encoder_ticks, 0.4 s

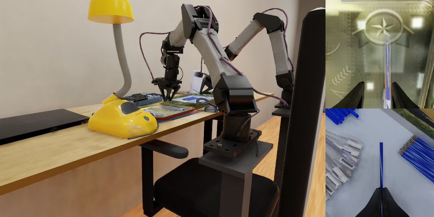R joints 2 105 60 -16 -27 -36, 410 -222 54, 41 46 -78, 71 -70 -4, 1. L joints -32 136 117 -65 -5 -32, 422 63 50, 15 2 -99, 1 -100 -2, 30. Camera -182 794 198, 64 -74 -20, -76 -66 0
2069,3248,2730,1868,1745,1635,1,1682,3598,3384,1312,1986,1681,30

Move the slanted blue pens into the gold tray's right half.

2083,3249,2761,1863,1735,1643,0,1833,3639,3501,1161,2048,1888,42
